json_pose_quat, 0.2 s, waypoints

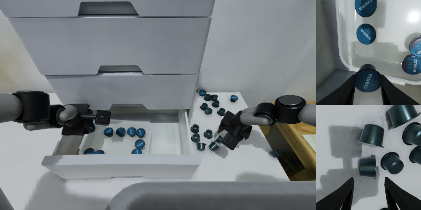R 415 -208 54, 14 20 -97, 56 79 24, 41. L 402 307 130, 34 -7 -94, -94 0 -34, 34. Base. Camera 64 61 589, 70 0 -72, 0 -100 0
{"right": {"position": [0.415, -0.208, 0.054], "rotation": [0.038, 0.302, 0.945, 0.117], "gripper": 0.041}, "left": {"position": [0.402, 0.307, 0.130], "rotation": [0.099, -0.691, 0.701, -0.146], "gripper": 0.034}, "base": [0.000, 0.000, 0.000]}

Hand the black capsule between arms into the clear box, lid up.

{"right": {"position": [0.414, -0.210, 0.048], "rotation": [0.037, 0.288, 0.950, 0.112], "gripper": 0.043}, "left": {"position": [0.408, 0.308, 0.122], "rotation": [0.102, -0.692, 0.700, -0.147], "gripper": 0.032}}
